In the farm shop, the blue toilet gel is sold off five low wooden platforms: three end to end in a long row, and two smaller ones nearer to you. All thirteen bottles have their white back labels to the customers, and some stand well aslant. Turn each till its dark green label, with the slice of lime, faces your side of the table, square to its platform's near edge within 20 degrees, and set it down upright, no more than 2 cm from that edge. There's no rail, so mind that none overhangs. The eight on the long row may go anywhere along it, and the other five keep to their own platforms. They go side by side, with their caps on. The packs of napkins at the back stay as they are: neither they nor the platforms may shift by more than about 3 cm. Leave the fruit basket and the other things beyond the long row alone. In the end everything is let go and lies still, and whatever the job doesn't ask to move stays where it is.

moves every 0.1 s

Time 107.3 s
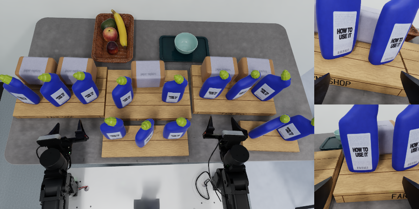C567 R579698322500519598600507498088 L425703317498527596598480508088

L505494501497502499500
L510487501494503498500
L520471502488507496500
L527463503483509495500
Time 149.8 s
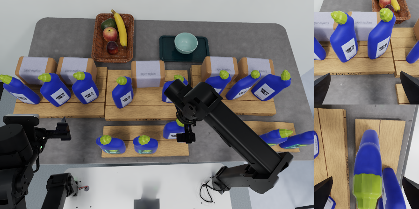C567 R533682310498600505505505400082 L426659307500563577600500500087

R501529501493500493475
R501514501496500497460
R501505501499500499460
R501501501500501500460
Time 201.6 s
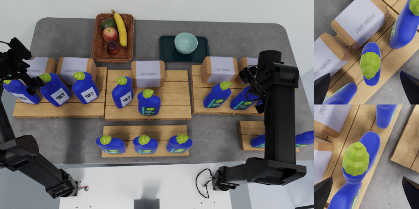C567 R603674338528593524538513408087 L405664349522591536571510431087

R465481470510451492500 L502501499
R463484470511451489500 L502501499
R461485471513452486500
R461486472515453484500
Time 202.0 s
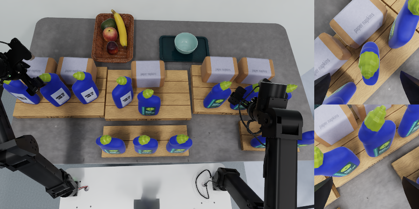C567 R590664322519580556587513453087 L406664349522591535571510430087

R463486474517457484500
R464486475517460485500
R470489482514469489500
R476493489511476493500
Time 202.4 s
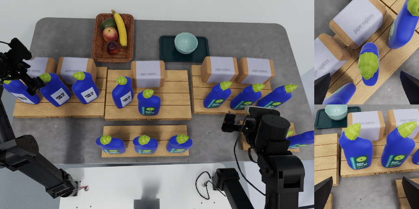C567 R582659313507565576600501491087 L406664349523591535571509430087

R484498497505486498500
R488500501502491500500
R491501503500495502500
R493501503500496502500
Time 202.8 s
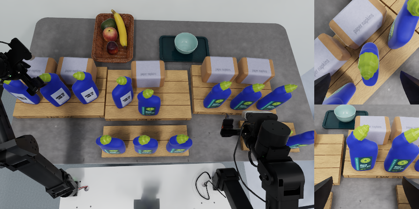C567 R579658311502561579600497500087 L406664349523591535571509430087

R493501503500496502500
R493502503500496502500
R494502502500497502500
R496501501
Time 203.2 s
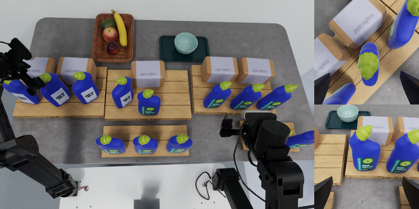C567 R578658311500561579600498502087 L406664349523591535571509430087

R498500501
hold
hold
hold
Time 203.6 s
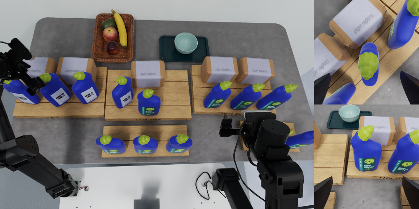C567 R578658312499561579600499503087 L406664349523591535571509430087

hold
L501510501498500500500
L503520502496501499500
L504534505494502499500
L504542507493503499500
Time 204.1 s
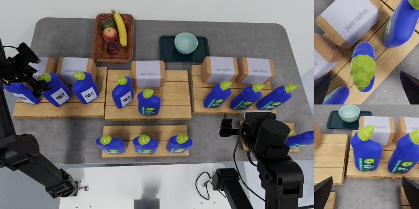C567 R578658312499561579600499502087 L408674349527592528570502428087

L503539507494503500475
L501530505496502501475
L498514503499501502460
L497504502500500502460
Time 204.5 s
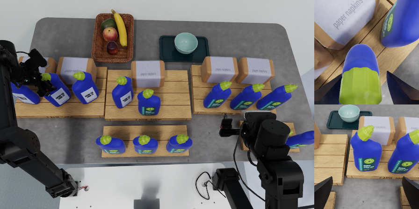C567 R578658312499561579600499502087 L409684351528593522568497426044

L497500502500500502460
L498501500500500501464
L498501499500500501465
L498501499500500501465
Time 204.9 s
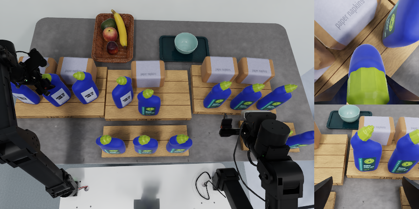C567 R578658312499561579600499502087 L409684351528593523568498426036

L498494500
L498488500
L499486499
L501484500
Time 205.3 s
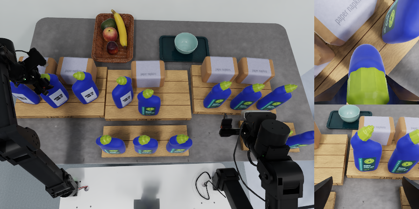C567 R578658312499561579600499502087 L408683350526595519568496427036

L503486502503500498490
L503490503503500498490
L503492503503500498490
L503492503503500498490
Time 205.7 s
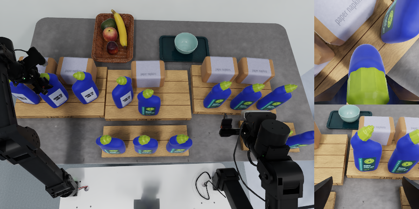C567 R578658312499561579600499502087 L408682350526595519568496427036

L502491503504500499490
L502491503504500499490
L503492503504500498490
L503493503503500498490
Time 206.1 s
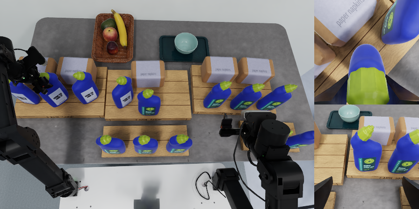C567 R578658312499561579600499502087 L408681350527594520568497426036

L503495502
L501498501
hold
hold
L499497498500490500490
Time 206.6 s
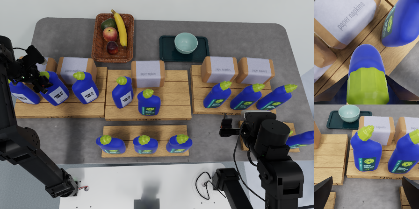C567 R578658312499561579600499502087 L409680351528594522568497426036

L499495497500481500490
L496495495500465500490
L494498495500453501490
L491500495500446502490
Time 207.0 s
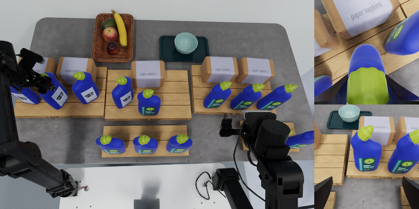C567 R578658312499561579600499502087 L409678347516594531593496463036

L490501497501444502490
L488502498501443502490
L487501497502442502490
L486499496502441503490
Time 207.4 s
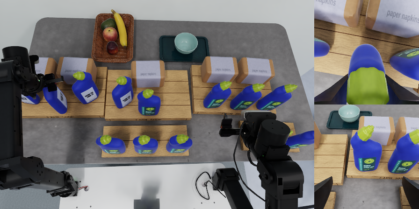C567 R578658312499561579600499502087 L409679344494595532596496529036

L485498495502441504490
L484497494501441504490
L483497492500441505490
L482498491500441506490
